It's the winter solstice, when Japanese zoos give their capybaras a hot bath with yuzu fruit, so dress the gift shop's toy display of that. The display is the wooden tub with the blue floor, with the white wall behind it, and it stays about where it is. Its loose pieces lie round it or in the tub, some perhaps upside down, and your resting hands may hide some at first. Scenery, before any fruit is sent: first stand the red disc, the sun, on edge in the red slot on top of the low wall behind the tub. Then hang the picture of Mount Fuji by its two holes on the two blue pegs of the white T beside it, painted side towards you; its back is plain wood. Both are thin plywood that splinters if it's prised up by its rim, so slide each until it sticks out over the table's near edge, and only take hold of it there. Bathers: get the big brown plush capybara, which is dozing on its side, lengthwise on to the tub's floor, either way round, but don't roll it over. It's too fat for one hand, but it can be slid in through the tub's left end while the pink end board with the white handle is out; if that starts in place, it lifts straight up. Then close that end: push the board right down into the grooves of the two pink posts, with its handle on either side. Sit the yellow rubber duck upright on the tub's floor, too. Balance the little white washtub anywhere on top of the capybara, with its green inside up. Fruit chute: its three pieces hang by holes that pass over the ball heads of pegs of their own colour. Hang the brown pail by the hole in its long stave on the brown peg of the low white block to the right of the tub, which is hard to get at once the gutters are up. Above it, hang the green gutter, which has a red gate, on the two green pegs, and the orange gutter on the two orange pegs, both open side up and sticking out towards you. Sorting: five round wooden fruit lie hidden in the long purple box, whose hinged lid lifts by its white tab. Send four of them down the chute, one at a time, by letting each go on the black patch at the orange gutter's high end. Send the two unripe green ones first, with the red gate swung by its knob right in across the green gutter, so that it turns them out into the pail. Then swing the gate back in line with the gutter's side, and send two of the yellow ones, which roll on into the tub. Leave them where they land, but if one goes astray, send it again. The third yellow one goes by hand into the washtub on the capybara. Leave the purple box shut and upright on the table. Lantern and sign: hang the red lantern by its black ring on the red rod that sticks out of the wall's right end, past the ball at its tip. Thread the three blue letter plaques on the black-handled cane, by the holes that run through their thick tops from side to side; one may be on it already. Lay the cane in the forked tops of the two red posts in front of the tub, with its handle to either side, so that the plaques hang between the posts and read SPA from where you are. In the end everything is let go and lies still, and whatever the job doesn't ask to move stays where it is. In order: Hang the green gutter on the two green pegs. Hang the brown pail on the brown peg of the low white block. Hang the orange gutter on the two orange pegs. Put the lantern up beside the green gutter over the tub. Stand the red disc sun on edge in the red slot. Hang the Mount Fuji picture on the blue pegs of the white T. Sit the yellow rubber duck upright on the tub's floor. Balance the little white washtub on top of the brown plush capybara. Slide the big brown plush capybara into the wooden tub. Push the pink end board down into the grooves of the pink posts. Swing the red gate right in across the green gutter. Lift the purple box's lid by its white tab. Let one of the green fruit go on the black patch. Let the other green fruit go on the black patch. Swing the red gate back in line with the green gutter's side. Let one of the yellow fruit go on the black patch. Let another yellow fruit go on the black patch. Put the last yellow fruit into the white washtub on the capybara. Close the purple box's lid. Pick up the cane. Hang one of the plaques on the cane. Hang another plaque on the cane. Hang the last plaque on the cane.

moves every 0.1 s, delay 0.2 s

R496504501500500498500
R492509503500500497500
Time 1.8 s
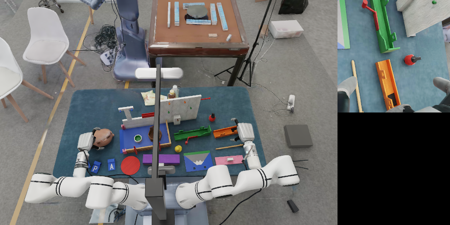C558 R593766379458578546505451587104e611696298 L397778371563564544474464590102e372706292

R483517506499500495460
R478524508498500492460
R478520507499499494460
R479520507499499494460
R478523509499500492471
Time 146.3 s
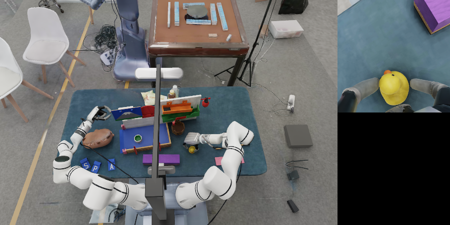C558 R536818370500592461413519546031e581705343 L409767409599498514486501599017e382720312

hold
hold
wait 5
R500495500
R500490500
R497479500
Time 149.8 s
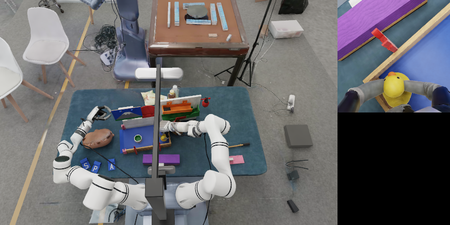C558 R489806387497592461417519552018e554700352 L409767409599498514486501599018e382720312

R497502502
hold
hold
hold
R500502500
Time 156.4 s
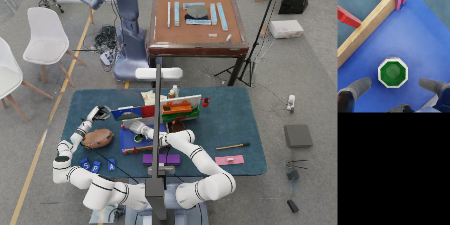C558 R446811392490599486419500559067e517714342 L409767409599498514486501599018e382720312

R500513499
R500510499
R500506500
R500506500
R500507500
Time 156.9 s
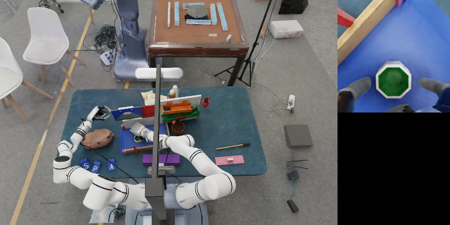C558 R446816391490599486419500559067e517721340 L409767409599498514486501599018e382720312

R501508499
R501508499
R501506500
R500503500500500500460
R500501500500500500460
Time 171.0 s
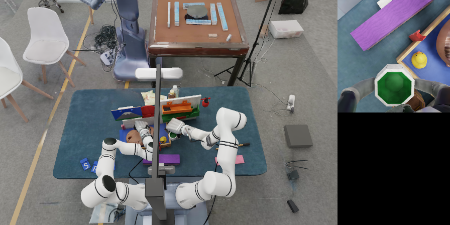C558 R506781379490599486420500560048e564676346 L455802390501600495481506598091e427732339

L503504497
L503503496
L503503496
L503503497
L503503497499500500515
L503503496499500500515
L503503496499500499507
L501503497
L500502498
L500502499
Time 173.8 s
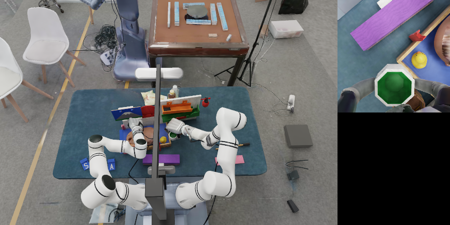C558 R506781379490599486420500560048e564676346 L445789386508599491489510599096e408721337

L462491494500506496500
L461491494500506496500
L476494498501504498500
L476493498501503498500
L472491495501505495500
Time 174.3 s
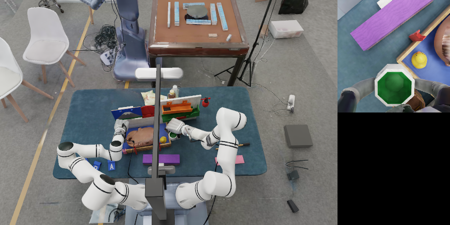C558 R506781379490599486420500560048e564676346 L428786382514598488498512599096e385709322

L462490494500504496500
L468486488501503493500
L474481484502501490500
L483479479502498490500e490472454
L495478479502496490500e495479461
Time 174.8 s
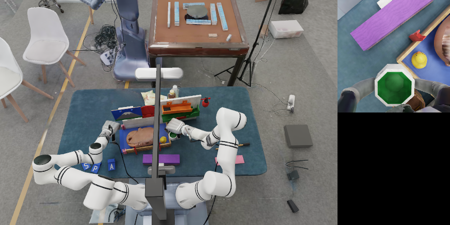C558 R506781379490599486420500560048e564676346 L415780375529595487505512599096e374696301

L500486488502498495500
L498494498
L499497503
L499498503
L499498503
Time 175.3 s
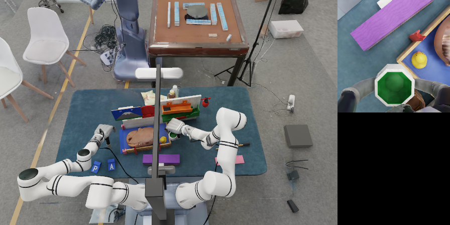C558 R506781379490599486420500560048e564676346 L414777370536593489504510599096e372691290

L498498503
L499498503
L499499502
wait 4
R493500502500499500490
R487501503
R475501506500497501490
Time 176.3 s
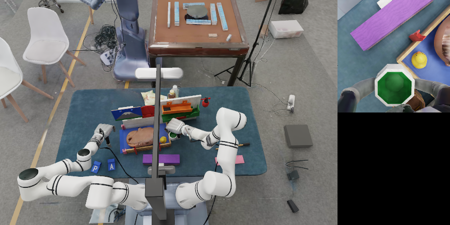C558 R505781379490599486420500560048e562676347 L414776371536593490504510599096e372691290

R467501507500496500490
R470500507501496500490
R470501506500497500490
R468502507500497500490
R464500507500496501490
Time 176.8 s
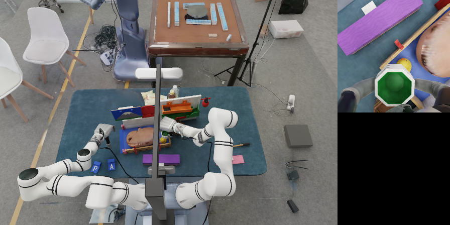C558 R490782383490599486417500555048e553678349 L414776371536593490504510599096e372691290

R465501507500496500490
R468502507500497500490
R471501506500497500490
R478501505
R482501504500498500490
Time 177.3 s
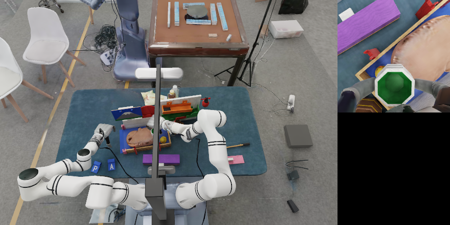C558 R474782386491599486414499550048e544680350 L414776371536593490504510599096e372691290

R485501502
R488501502500498500490
R489500501
R492501501
R492501500
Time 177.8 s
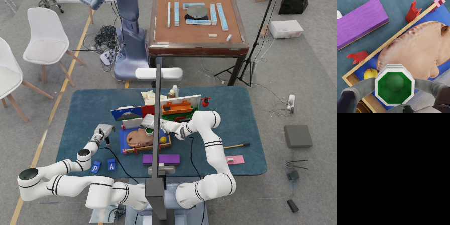C558 R468782388491599486412499548048e540682350 L414776371536593490504510599096e372691290

R492501501
R491500501500499500490
R494500501
R497500500
hold
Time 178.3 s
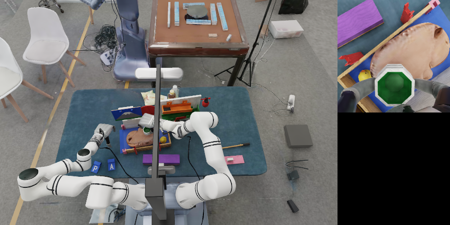C558 R465783389491599486412499548048e538683350 L414776371536593490504510599096e372691290

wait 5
R500504499
R500508499
R501511500
R502511501
R501509501500500501490
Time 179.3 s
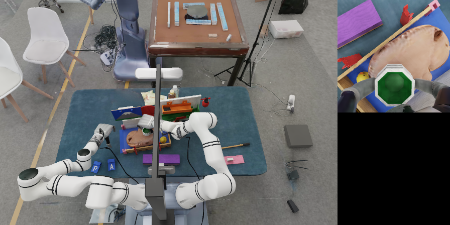C558 R464786388491598485412499547048e537686350 L414776371536593490504510599096e372691290

R501508501
R501505501
R500505501
R501506501
R501505501
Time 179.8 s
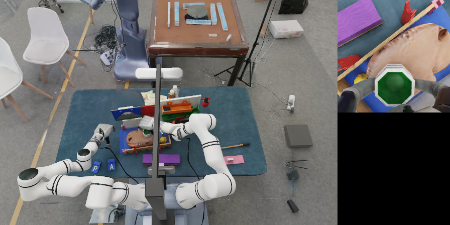C558 R464789388490598485412498547048e537689351 L414776371536593490504510599096e372691290

R501502501
hold
hold
hold
R501501500500500500522
R501501500500500500522
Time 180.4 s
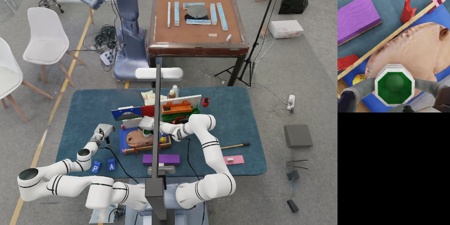C558 R464790388490598485412498547049e537690351 L414776371536593490504510599096e372691290

R500500500500500500518
R500500500500500500506
hold
hold
hold
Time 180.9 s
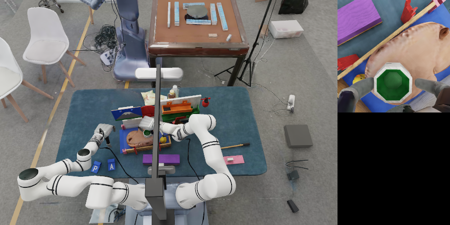C558 R465790388490598485412498547056e538690351 L414776371536593490504510599096e372691290

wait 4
R500495501
R501490501
R503479501
R505473500
R517480497500504500478
R530492492500507501478
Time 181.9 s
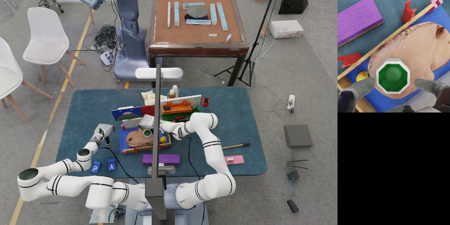C558 R466783389490598485412498548056e540685351 L414776371536593490504510599096e372691290

R524500492499505500489
R523503495499505501500
R528505493500506501500
R537509490498507500500
R522505494499505501500
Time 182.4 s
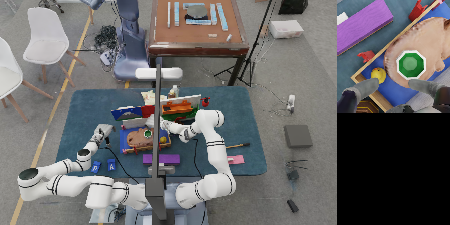C558 R481782385487598486418497557040e546680350 L414776371536593490504509599097e372691290

R523505495500505501500
R529506492500506501500
R537509490498507500500
R522505494499504501500
R522505494500505501500
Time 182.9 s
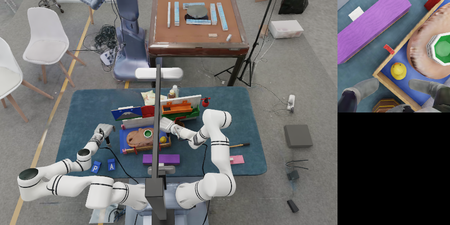C558 R493785381484598486424497564040e553682350 L414776371536593490504509599097e372691290

R528506492500506501500
R536509489498507500500
R523505494500504500500
R522505494500505500500
R528506492499506501500
